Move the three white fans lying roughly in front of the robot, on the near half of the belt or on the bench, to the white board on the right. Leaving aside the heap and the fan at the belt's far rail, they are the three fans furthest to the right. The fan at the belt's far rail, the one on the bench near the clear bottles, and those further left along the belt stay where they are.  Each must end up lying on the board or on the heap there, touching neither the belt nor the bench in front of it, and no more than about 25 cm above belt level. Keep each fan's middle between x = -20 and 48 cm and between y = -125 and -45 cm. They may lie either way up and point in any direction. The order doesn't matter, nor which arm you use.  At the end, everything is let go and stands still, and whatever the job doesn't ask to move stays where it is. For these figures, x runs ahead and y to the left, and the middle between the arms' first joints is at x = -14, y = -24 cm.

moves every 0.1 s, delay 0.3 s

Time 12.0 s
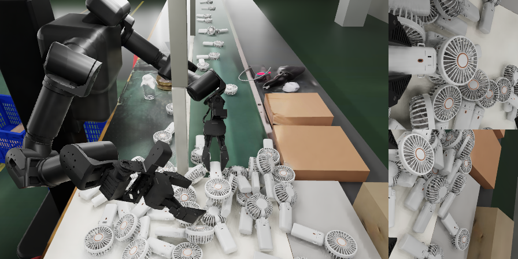C534 R507655392577558529534501406108e385636413 L520674443502571430400501498038e474623559

L500500500500500500521
L500500500500500500519
L500500500500500500509
hold
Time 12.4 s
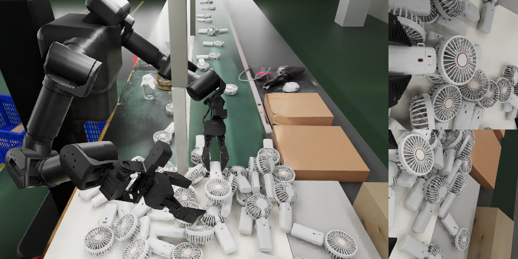C534 R507655392577558529534501406108e385636413 L520674443502571430400501498044e474623559

hold
hold
hold
L500495506
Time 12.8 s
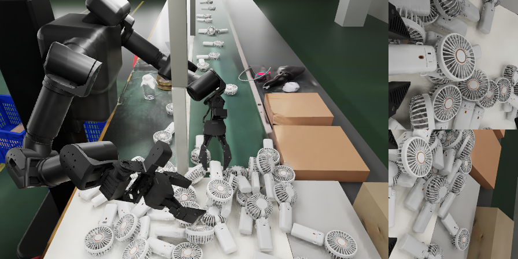C534 R507655392577558529534501406108e385636413 L520674443502571430400501498058e474623559

L500490511
L502484520
L502480525
L507483529
L508487530
L510494532e503491528
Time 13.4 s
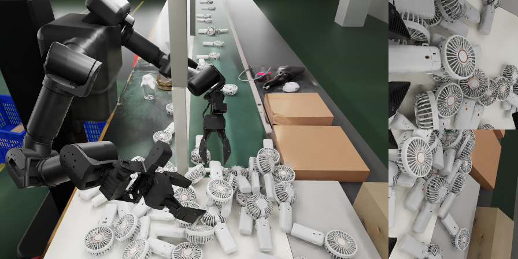C534 R507655392577558529534501406108e385636413 L520670449502571430400501498058e475623565

L511498532e501492527
L508503534
L502505533
L496507533
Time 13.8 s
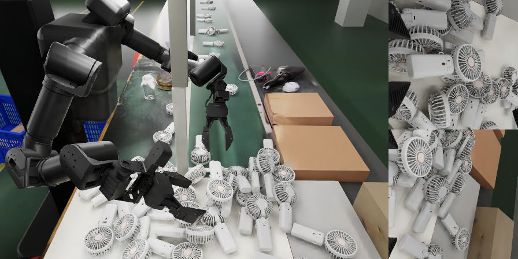C534 R507655392577558529534501406108e385636413 L524666462502571429400500498058e475620576

L492509532
L488510531
L486511530
L485511529500500500506
